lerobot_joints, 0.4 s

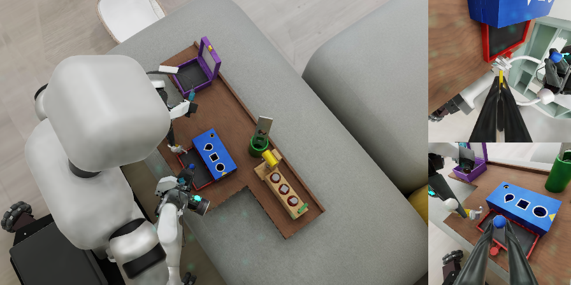R joints 4 -33 47 -37 17 -21 25, 182 -34 130, 72 56 -42, 56 -82 -12, 13. L joints -19 32 -29 -11 -87 26 75, 181 58 100, -19 -75 -63, 7 -65 75, 4. Camera 101 -280 1145, 16 26 -95, 85 -53 0
{"right_j1.pos": 3.5, "right_j2.pos": -33.4, "right_j3.pos": 47.4, "right_j4.pos": -36.6, "right_j5.pos": 16.9, "right_j6.pos": -20.7, "right_j7.pos": 24.7, "right_grip.pos": 33, "left_j1.pos": -18.6, "left_j2.pos": 31.5, "left_j3.pos": -28.6, "left_j4.pos": -10.7, "left_j5.pos": -86.5, "left_j6.pos": 25.9, "left_j7.pos": 75.0, "left_grip.pos": 9}

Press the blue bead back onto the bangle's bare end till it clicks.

{"right_j1.pos": 0.0, "right_j2.pos": -26.6, "right_j3.pos": 50.8, "right_j4.pos": -31.7, "right_j5.pos": 15.7, "right_j6.pos": -18.4, "right_j7.pos": 20.5, "right_grip.pos": 0, "left_j1.pos": -20.1, "left_j2.pos": 33.8, "left_j3.pos": -31.7, "left_j4.pos": -10.7, "left_j5.pos": -89.9, "left_j6.pos": 26.0, "left_j7.pos": 71.9, "left_grip.pos": 0}
